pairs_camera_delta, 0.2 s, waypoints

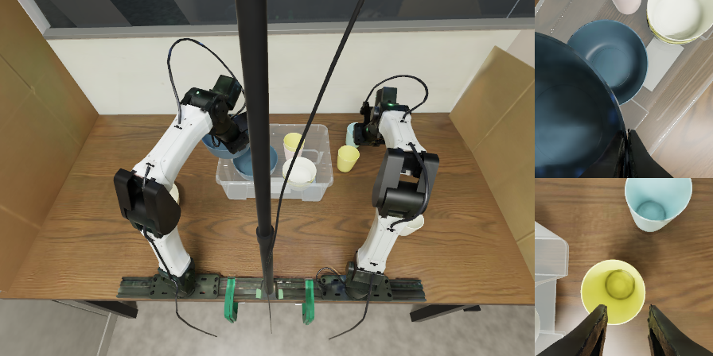R 322 -129 949, -4 13 99, 100 4 4, 29. L -77 -96 828, 28 27 92, 57 72 -38, 4. Camera 882, -2 -56 -83

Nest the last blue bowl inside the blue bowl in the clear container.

R: position x=+13 y=+9 z=+22 rotation rx=+1.1 ry=-5.4 rz=-1.2 grip=+1 | L: position x=+11 y=+8 z=+14 rotation rx=+1.9 ry=-8.6 rz=-11.3 grip=-4
